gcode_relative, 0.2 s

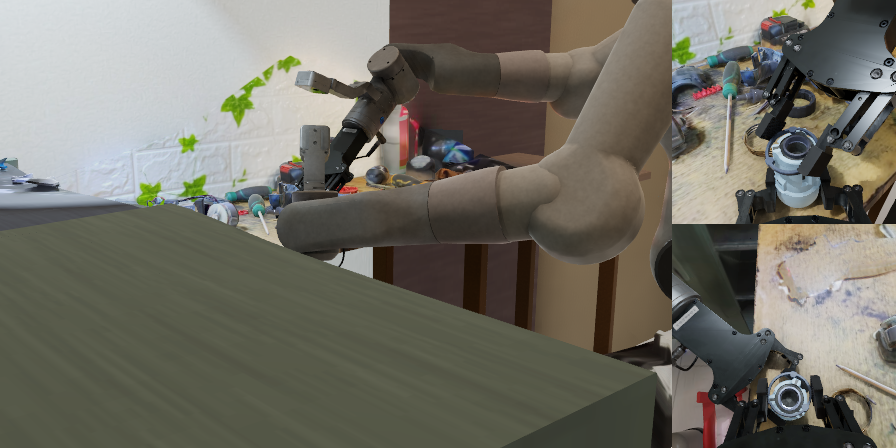R 547 184 67, 19 71 -68, 97 -26 0, 37. L 543 190 16, 55 -80 -24, -82 -57 0, 35. Camera -165 1258 326, 51 -83 -23, -85 -53 0

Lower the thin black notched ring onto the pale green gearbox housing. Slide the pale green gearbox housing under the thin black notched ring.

T1 G91 G1 X0.1 Y0.0 Z-3.5 A-0.1 B-0.2 C0.0 S30.6
T2 G91 G1 X0.1 Y0.3 Z0.6 A0.0 B0.0 C0.0 S21.4
